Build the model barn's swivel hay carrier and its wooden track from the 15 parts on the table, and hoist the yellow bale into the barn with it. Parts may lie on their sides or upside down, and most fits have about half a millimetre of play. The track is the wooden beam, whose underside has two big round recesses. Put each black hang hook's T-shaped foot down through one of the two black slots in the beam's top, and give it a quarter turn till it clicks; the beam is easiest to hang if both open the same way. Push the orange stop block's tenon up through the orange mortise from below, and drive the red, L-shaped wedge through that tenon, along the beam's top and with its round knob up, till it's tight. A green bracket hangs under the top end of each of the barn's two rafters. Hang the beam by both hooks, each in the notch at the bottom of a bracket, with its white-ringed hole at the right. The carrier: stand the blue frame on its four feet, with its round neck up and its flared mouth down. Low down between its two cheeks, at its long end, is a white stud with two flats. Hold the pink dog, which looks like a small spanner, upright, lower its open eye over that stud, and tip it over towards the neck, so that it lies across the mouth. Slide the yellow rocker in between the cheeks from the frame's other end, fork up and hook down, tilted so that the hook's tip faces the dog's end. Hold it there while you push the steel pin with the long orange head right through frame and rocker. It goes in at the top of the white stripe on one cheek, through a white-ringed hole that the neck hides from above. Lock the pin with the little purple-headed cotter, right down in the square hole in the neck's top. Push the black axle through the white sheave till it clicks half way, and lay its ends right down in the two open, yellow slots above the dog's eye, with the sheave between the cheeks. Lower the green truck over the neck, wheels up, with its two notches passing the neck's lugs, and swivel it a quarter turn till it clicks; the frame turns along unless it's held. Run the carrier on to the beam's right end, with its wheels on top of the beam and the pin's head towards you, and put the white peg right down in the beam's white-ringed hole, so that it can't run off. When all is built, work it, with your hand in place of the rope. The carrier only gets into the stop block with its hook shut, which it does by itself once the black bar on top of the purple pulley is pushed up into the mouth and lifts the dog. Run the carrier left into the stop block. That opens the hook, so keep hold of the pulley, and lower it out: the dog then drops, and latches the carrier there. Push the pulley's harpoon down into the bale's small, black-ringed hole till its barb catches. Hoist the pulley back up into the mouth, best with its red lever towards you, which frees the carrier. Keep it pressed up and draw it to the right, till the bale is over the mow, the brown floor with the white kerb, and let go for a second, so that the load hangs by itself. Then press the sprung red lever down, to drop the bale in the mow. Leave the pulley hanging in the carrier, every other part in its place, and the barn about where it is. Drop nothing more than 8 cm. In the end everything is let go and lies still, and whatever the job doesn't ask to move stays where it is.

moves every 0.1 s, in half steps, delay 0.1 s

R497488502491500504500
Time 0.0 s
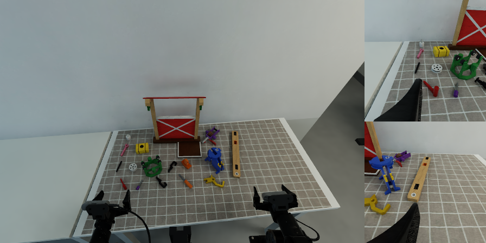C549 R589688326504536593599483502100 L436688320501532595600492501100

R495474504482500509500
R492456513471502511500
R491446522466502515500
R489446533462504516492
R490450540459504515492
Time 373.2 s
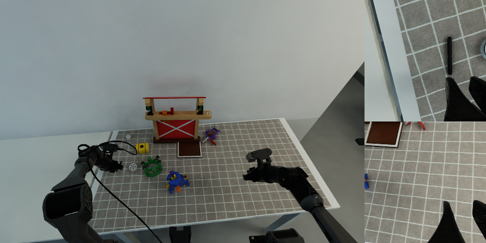C549 R575686341487585551598502522026 L418715357506598520598498480022

hold
L498498504
hold
hold
hold
L498498504
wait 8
L504516505
L504530509
L506538511
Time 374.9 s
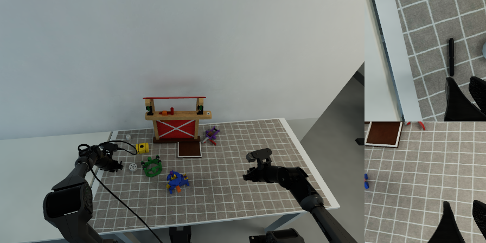C549 R575686341487585551598502522026 L417716358505598521598499480022

L508534507
L510530500498498497500
L510528497
L510528497
L512526496
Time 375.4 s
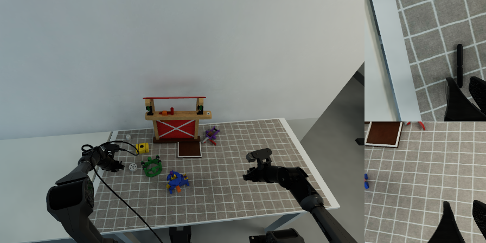C549 R575686341487585551598502522026 L417721361504598522598500481022

L511524494
L511524494
L511522494
L511518492
L511512492
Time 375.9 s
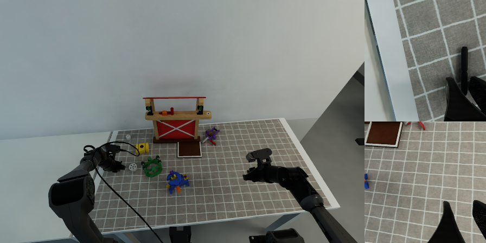C549 R575686341487585551598502522026 L417724362505598522598500481022

L510510490
L510508490
L510508490
L510508490
L510508490
L510508490
L510508490
L508506491
L507506492
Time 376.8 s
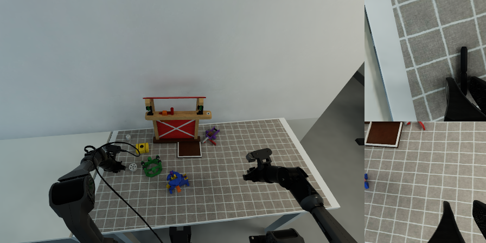C549 R575686341487585551598502522026 L418725362505598522598499481022

L506506491
L504506492
L504506492
L504506492
L504506492
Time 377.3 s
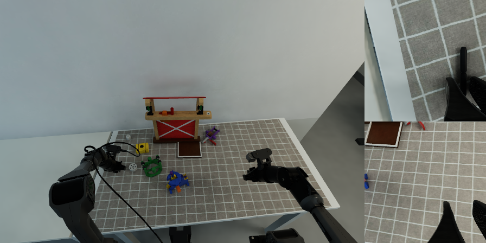C549 R575686341487585551598502522026 L418725362505597522598499481022

L504504492
L504506492
L504506492
L504506492
L504504492
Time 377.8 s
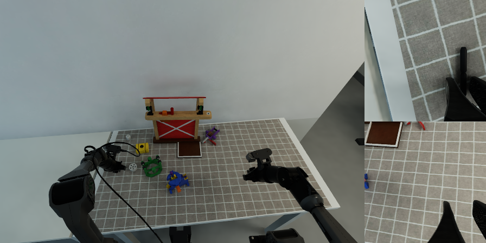C549 R575686341487585551598502522026 L418725362505597522598499481022

L504504492
L504504492497500500479
L504506492497500500479
L502506493497500500492
L502504493497500500495
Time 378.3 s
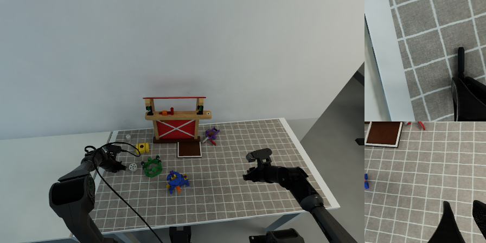C549 R575686341487585551598502522026 L418725362505597522598499481007

L502504493497500500495
L502506493497500500495
L502506493
L502504493
L502504493
L502506493
R469486498501488504500 L501476494
R439472498499476508500 L499446496
R406454490496462515500 L513424501504512509495
R385446478494454519500 L522402513514526519495
R372442465492448523500 L537408530527542530495
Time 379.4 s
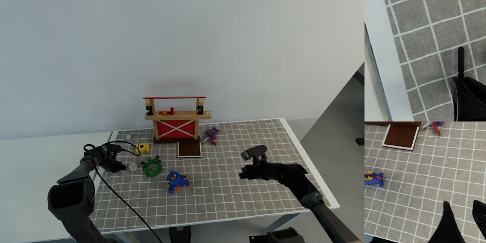C549 R566681342477584550594506534026 L420720360505598520597499478007

R368442456493444525500 L546418538533552535495
R370450455495444524500 L555430541538558539495
R374458457495446524500 L561436542540562540495
R386478467497456520500 L566438543540562538495
R397494474497466517500 L571436542542562536495
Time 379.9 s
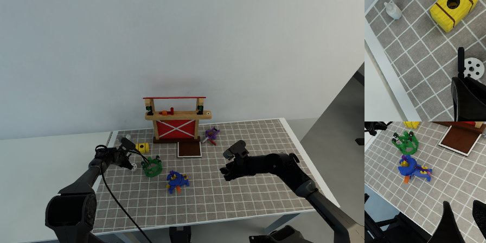C549 R540671336449579534574520565026 L432708365495592539580527446007

R419514488498478511500 L580436538543562535495
R436524497499488508500 L588434535545564534495
R461518501499494506500 L595432527545564531495
R480510497 L599430524544566530495
R492506493 L607430513545566527495
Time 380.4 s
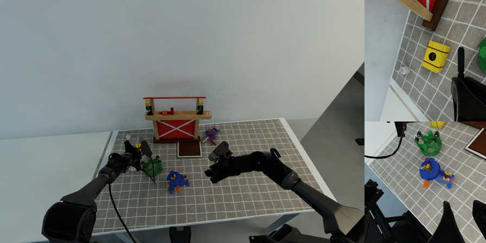C549 R527673335440576526564525573026 L449701371500578562541557429007

R497504492 L614430506545566524495
R497504492 L620432494545566521495
R497506492 L624432486545566521495
R497506492 L624432473547568520495
R497506492 L627434463547568517495
